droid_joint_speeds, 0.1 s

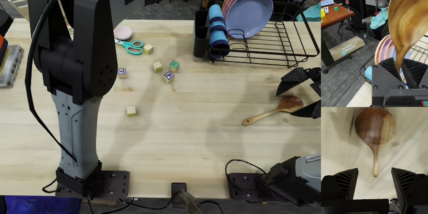R joints -33 109 79 -76 -12 34, 252 -364 65, -12 32 -94, -93 -37 0, 68. L joints -23 128 112 4 33 10, 571 -103 290, 55 -82 -16, -83 -55 -7, 15. Camera 20 56 526, 41 1 -91, 2 -100 0

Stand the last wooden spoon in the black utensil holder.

[0.02, 0.03, -0.29, 0.32, -0.01, 0.02, 0.37, 0.02, 0.10, -0.13, 0.20, 0.10, 0.04, 1.00]
